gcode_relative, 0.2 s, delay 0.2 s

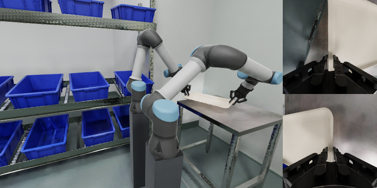R 731 38 72, -22 37 -90, 44 -79 -43, 16. L 499 327 75, 21 -37 -91, 45 -78 42, 15. Camera -254 -767 445, 25 93 -28, 97 -26 0

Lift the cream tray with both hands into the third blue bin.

T1 G91 G1 X-2.1 Y1.5 Z4.7 A0.0 B0.0 C0.0 S0.3
T2 G91 G1 X-3.1 Y0.4 Z5.5 A-0.6 B-0.5 C0.1 S0.3
